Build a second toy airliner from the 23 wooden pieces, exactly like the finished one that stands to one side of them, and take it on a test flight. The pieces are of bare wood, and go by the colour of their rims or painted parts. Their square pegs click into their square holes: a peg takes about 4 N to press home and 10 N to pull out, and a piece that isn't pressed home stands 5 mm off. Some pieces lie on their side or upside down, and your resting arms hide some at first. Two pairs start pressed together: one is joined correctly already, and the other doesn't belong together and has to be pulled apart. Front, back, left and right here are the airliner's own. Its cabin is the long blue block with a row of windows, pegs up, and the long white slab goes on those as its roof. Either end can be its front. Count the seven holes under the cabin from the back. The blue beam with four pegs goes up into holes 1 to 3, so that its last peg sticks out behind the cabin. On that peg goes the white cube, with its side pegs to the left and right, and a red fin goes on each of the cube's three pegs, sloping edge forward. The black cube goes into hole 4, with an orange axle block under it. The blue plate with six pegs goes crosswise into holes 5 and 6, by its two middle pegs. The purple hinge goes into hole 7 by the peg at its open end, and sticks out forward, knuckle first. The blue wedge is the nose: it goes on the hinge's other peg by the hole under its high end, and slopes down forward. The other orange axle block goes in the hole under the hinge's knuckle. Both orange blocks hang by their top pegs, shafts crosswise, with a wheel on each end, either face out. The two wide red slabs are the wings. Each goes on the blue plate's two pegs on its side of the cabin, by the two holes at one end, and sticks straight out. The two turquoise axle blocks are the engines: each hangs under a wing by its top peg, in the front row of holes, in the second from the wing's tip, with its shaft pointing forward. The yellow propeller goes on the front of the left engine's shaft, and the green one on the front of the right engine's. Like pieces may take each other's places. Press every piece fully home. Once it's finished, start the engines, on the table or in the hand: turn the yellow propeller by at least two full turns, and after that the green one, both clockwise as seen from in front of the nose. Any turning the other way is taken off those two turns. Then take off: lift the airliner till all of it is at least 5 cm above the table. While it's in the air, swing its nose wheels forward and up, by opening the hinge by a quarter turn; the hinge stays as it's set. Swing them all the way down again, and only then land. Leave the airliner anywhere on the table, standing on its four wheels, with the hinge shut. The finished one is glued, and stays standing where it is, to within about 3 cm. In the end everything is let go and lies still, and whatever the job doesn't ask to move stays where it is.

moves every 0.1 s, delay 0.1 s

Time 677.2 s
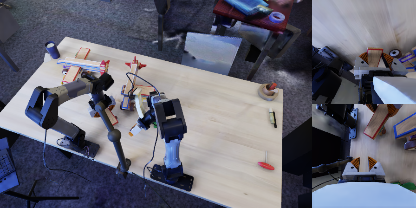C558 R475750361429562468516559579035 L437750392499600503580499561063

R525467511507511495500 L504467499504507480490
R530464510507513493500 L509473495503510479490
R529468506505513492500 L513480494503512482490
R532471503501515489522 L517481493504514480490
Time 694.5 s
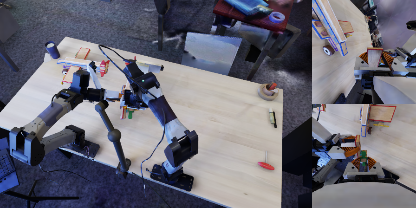C558 R479702368468593518595532505030 L471706385595531507531413463063

R502498500
R502498500
R502499501
R502499501
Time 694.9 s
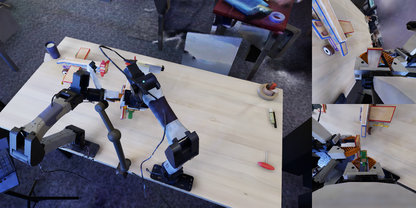C558 R479702368467592519594533504030 L471706385595531507531413463063

hold
hold
R500502501502500500490
R499505502503500500490
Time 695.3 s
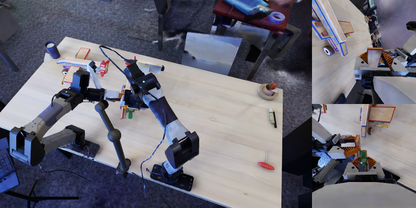C558 R479702369467592520594533504030 L471705385595531507531413462063

R499505503503500499490
R499506504 L500498498500501499490
R499507504499499498490 L501495496500502498490
R499507504 L501494495500503497490
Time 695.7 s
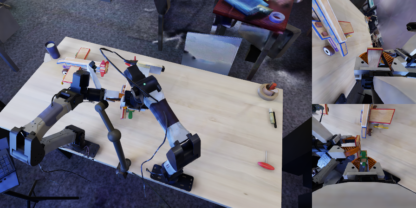C558 R479702369466591523594533505030 L471705385595531507531413462063

R498507504498500497490 L502492494501504496490
R498508504498501495490 L502489492501505496490
R498508505498501495490 L503489492501505495490
R498509504500502496490 L503486490501506494490
R499508504502502497490 L503484488501507494490
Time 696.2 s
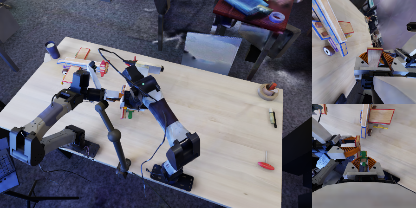C558 R479703369468592523595532505030 L471705386595531507531413462063

R499508504503502497490 L503484488501507494490
R500509504502500500490 L504481487501508493490
R500510505501499502490 L504479485501509492490
R500510505 L504478484500509492490
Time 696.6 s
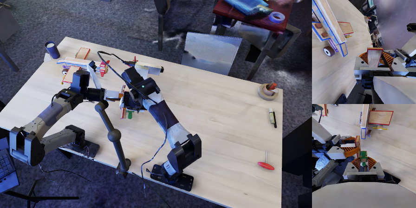C558 R479703369468591527595531505030 L471705386595531507531413461063

R498510505496497502490 L505476483500510491490
R498511505493496501490 L505473481499511490490
R498511505492496500490 L505473480499511490490
R497511505492497497490 L505474480499511490490
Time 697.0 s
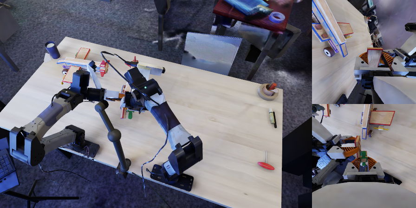C558 R479703369465590526594535506030 L471705386595530507531414460063

R497511505491498494490 L505474480499511490490
R497512505493500493490 L505471479500512489490
R496513505496501492490 L506469477501513488490
R498514506498502492490 L506468476502514488490
